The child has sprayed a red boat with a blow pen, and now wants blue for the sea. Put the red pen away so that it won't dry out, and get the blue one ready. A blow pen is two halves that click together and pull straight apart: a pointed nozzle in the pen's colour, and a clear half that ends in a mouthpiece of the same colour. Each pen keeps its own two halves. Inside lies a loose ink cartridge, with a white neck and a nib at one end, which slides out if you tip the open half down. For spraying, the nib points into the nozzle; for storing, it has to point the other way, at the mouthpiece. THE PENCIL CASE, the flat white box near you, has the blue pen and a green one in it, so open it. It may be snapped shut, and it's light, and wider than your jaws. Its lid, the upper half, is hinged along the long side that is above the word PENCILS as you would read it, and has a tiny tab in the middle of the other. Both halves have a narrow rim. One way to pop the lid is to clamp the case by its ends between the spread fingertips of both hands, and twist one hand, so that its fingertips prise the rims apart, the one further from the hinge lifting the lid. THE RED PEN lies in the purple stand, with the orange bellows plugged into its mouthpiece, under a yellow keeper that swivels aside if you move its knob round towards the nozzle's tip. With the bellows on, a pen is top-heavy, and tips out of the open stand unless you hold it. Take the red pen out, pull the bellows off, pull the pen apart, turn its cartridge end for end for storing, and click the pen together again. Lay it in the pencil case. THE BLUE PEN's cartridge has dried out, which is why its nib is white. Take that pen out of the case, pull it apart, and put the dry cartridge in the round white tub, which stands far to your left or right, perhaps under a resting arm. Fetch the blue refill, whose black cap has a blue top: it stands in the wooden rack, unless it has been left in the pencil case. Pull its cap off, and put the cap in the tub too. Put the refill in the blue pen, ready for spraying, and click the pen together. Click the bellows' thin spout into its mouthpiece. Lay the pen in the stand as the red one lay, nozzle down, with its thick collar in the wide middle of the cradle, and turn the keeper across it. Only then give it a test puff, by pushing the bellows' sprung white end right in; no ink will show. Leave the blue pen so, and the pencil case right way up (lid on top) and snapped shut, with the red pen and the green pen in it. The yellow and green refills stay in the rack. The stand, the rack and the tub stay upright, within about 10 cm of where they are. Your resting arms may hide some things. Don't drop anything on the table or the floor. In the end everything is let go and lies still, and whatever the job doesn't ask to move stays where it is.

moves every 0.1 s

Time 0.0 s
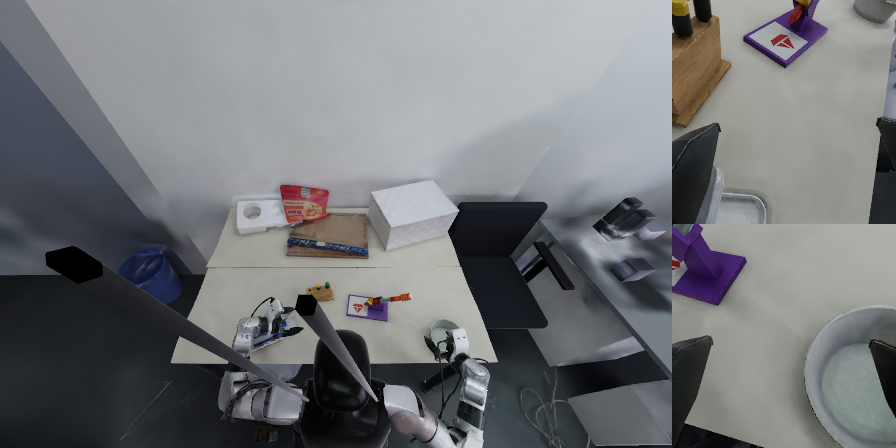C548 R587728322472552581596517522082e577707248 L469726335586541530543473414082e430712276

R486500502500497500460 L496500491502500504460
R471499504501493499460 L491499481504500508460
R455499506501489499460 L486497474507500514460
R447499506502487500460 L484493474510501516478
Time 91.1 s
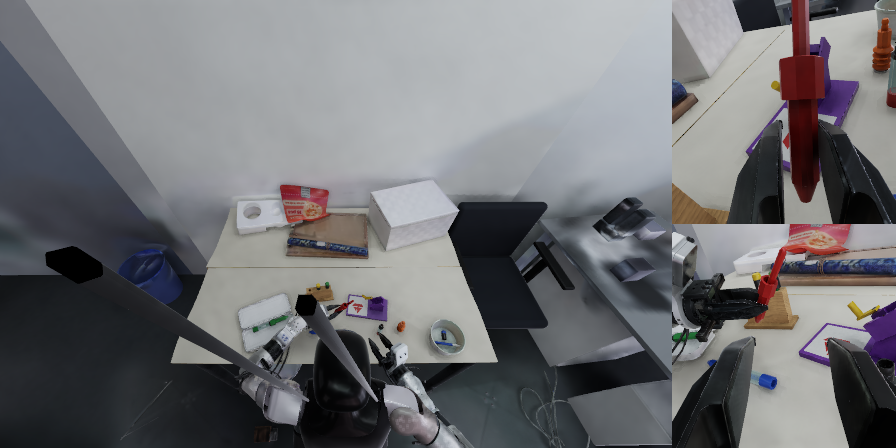C548 R531720322446503584581529551036e576705246 L507731347590515541537520409014e439716291

R466476545490489519500
R471493549489490516500
R476506549488492513500
R489509531491496508500
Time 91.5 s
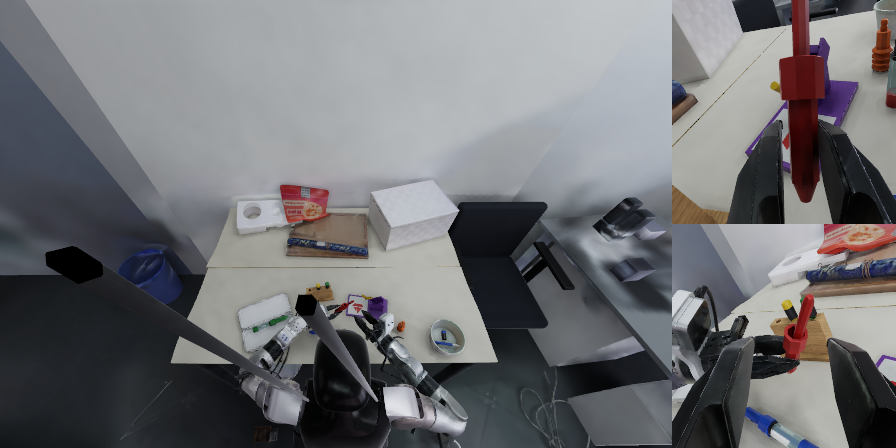C548 R519717338435501576567548557036e577713266 L507731347590515540537520409014e439716291

R498505514495499504500
R504499504
R504493504502502502500
R504491504503502502500
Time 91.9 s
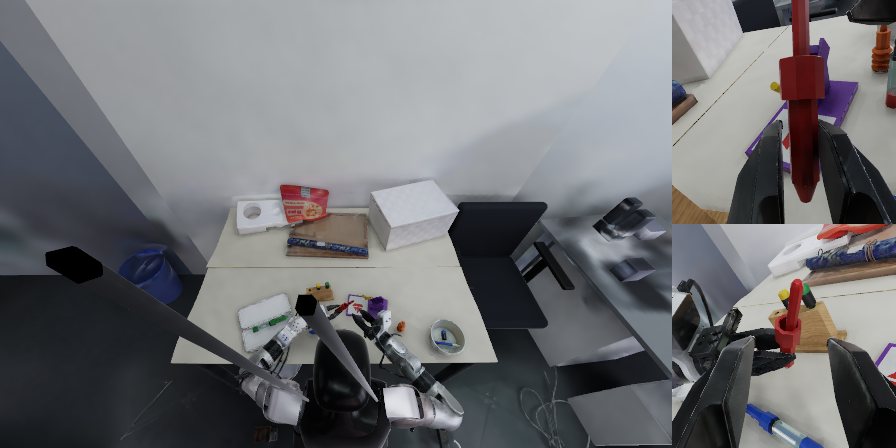C548 R519720339434504575565552555036e576715268 L507731347590515540537521409014e439716291

R504490504503502502500
R503491504503501501500
R502494503
R501496501
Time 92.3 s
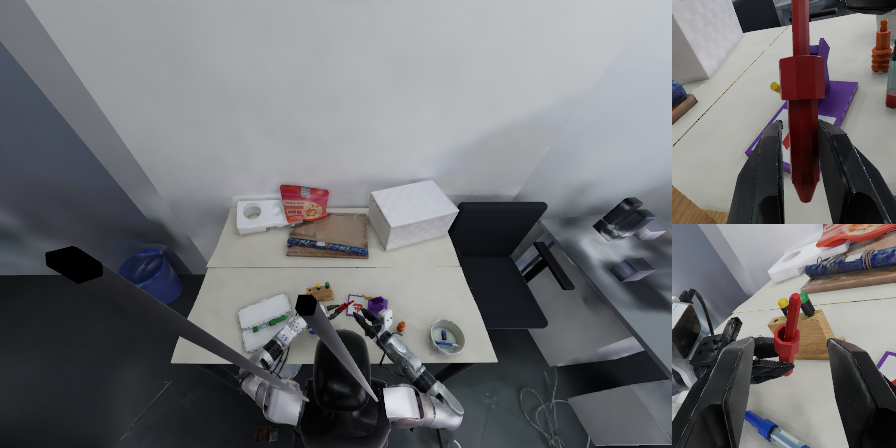C548 R519718340434502575565551556036e576715268 L507731347590515540537521409014e439716291

R500498501
hold
hold
hold
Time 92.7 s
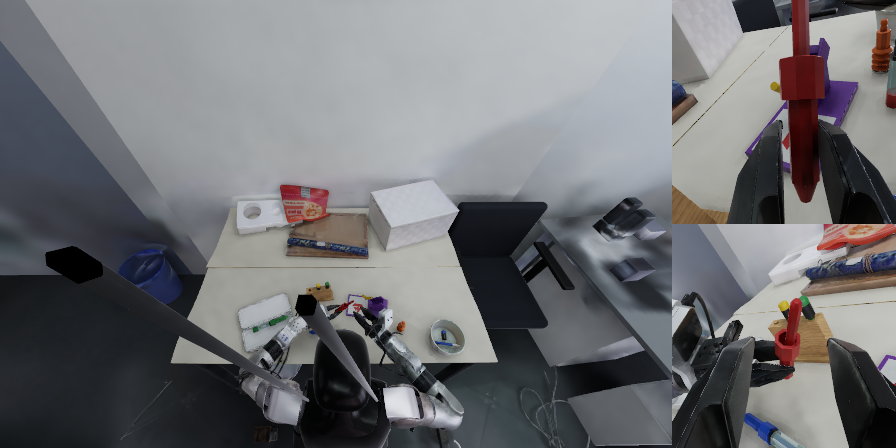C548 R520718340434501575565551556036e576715269 L507731347590515540537521409014e439716291

hold
R493503508500501502500
R486506515500501504500
R485508517
R488509514
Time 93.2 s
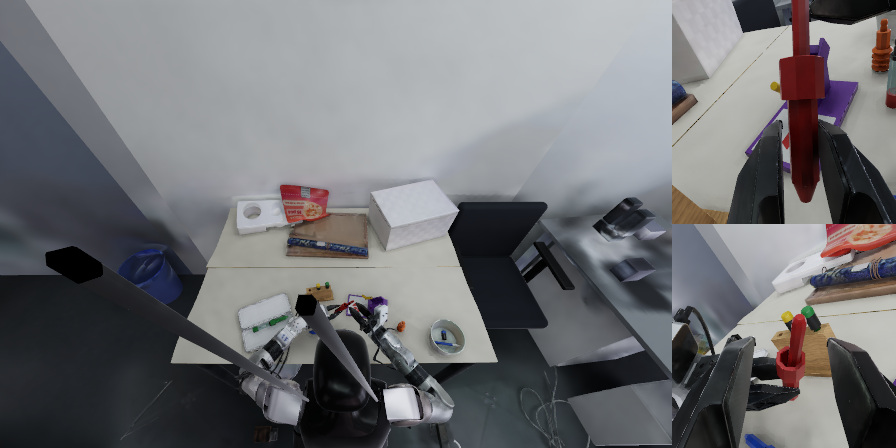C548 R515718345435498576563554556036e572719273 L507731347590515540537520409014e439716291

R490506512
R489504512
R493504508
R497504503
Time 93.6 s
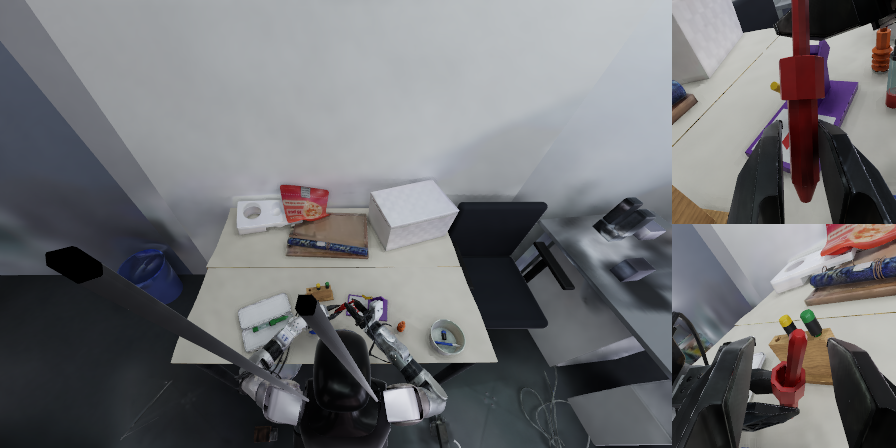C548 R512719349435498576564554556036e570720277 L507731347590515540537520409014e439716291

R499503500
hold
hold
hold
hold
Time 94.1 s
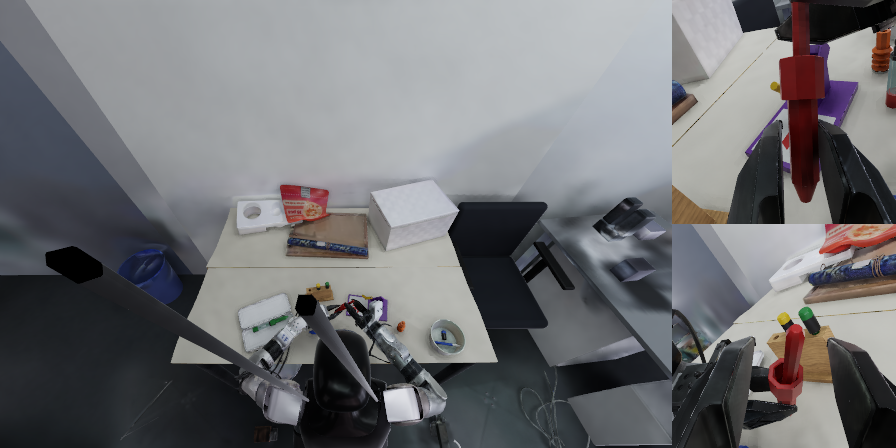C548 R512719349435499576564553555036e570720277 L507731347590515540537520409014e439716291

hold
hold
hold
R500500501500500500465
R500500501500500500465
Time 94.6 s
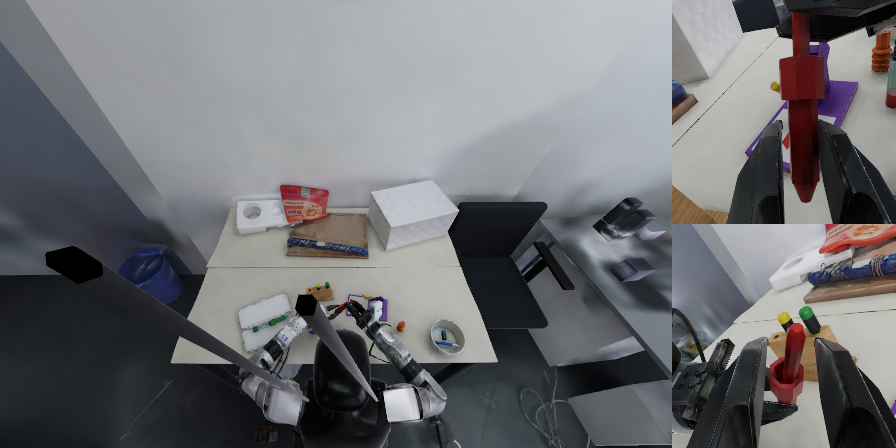C548 R512719349435499576564553555015e569720277 L507731347590515540537520409014e439716291

R500500501500500500479
R500500501500500501494
R500500501500500501494
R500500501500500500494
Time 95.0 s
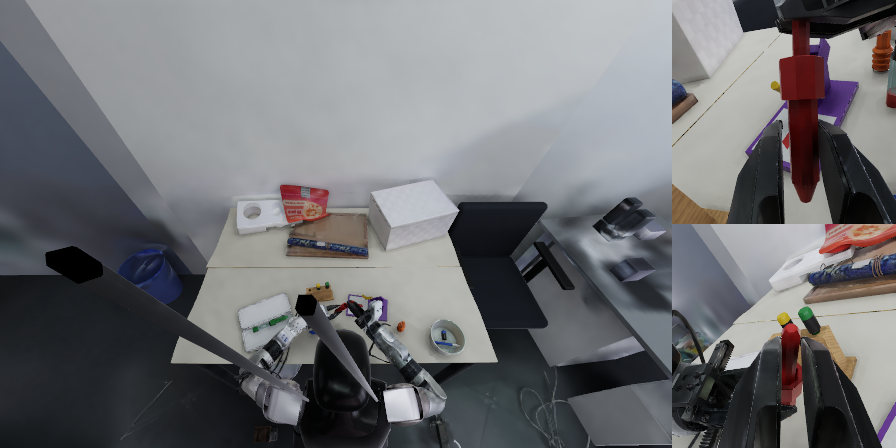C548 R512719349435499576564554555007e569721277 L507731347590515541537520410014e439716291

R504493501
R508487501
R516476501
R520469502
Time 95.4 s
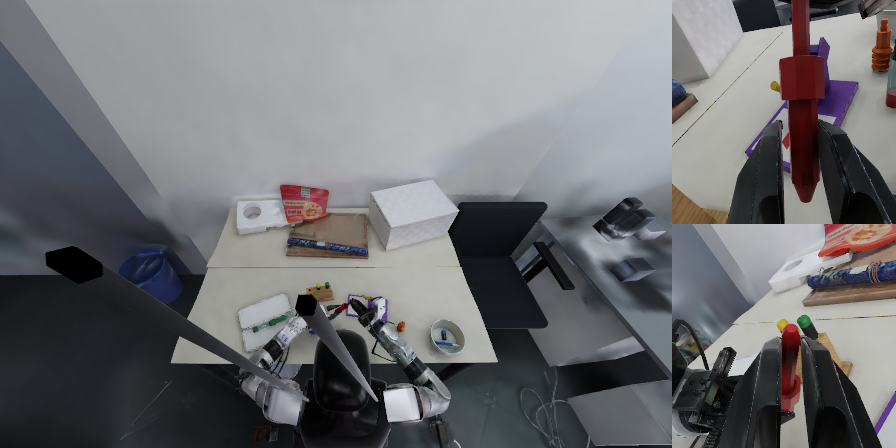C548 R515715349435500576565553555007e572717278 L507731347590515540537520409014e439716291

R522464502
R522463502
R517470501
R512478501
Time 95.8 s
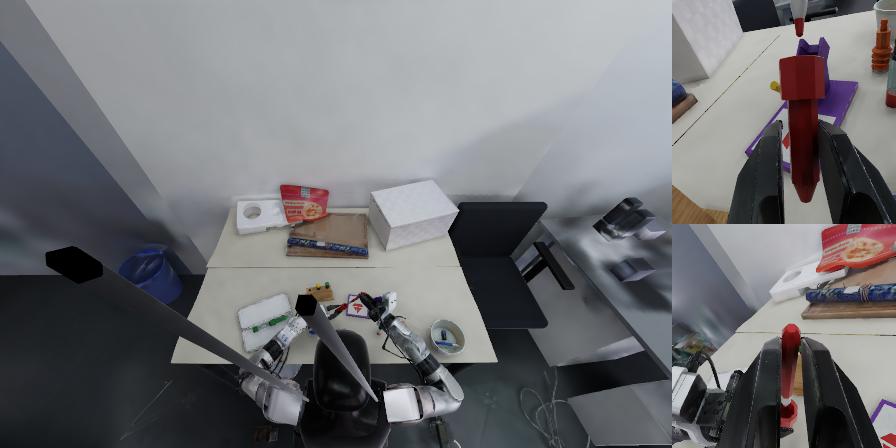C548 R522705350435500576564553555007e578711278 L507731347590515540537520409014e439716291

R518484493500504491494
R526487484499509479494
R534497474499513468494
R537503470500514463494
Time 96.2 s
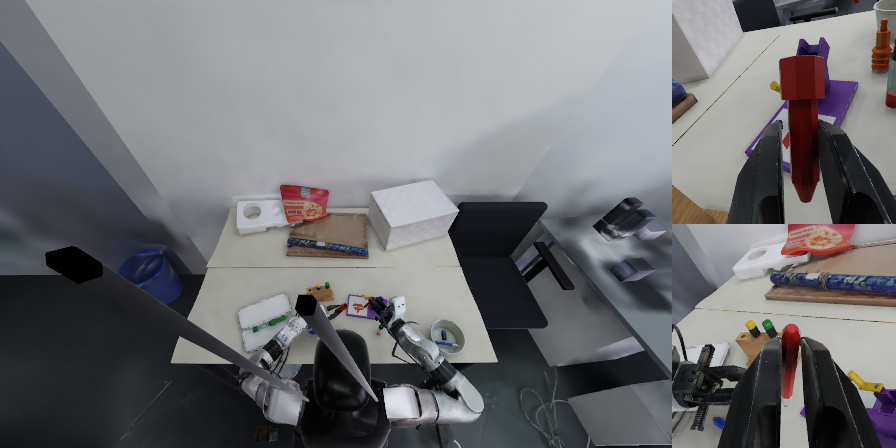C548 R532705343447521582583534545007e584699270 L507731347590515540537520409014e439716291

R536513472501513464494
R533515477504512467494e499492468
R522515489506508479494e497506480
R511515497504504489494
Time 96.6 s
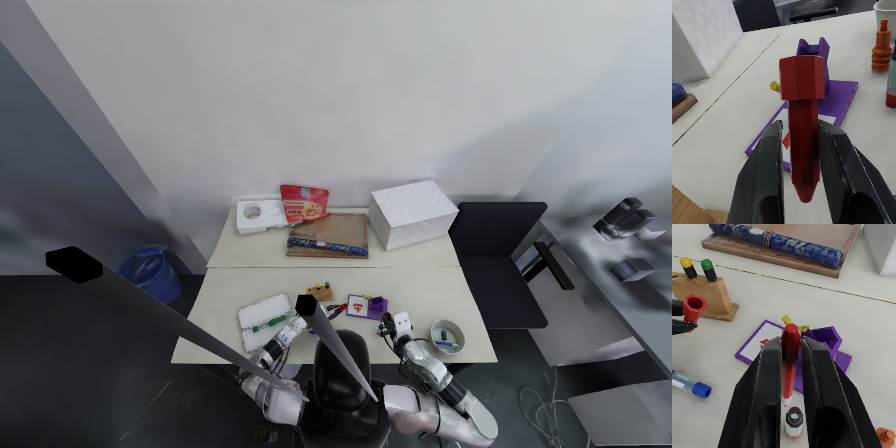C548 R541711335466535587594504535007e585694259 L507731347590515540537520409014e439716291

R505510502502501496494
R503506501
R504503502
R504502501
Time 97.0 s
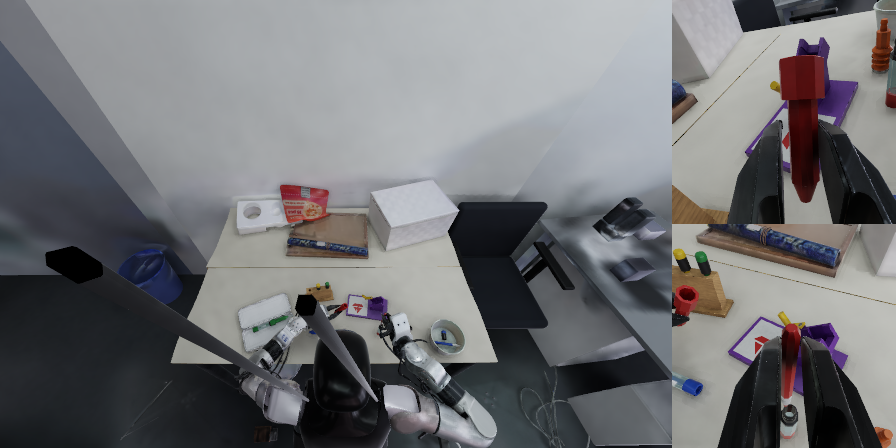C548 R542713335466535588594502535007e585695259 L507731347590515540537520409014e439716291

R504501501
R504501501
R503500501
R502501501
